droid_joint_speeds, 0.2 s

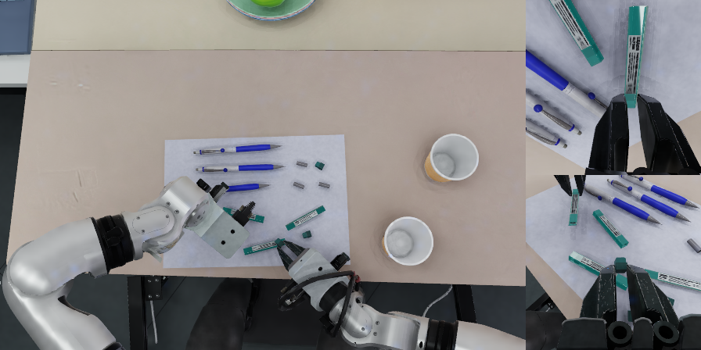R joints -28 -63 73 -41 43 5 -32, 197 -18 41, 62 65 -44, 73 -69 0, 9. L joints -88 61 -94 -19 -2 27 -67, 252 118 27, 4 4 -100, -78 63 -1, 9. Camera 164 -25 864, 18 5 -98, 3 -100 -5

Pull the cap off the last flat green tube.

[0.38, -0.32, -0.20, 0.04, -0.02, -0.22, 0.13, 1.00, 0.02, -0.02, -0.04, -0.02, 0.06, 0.04, 0.04, 1.00]
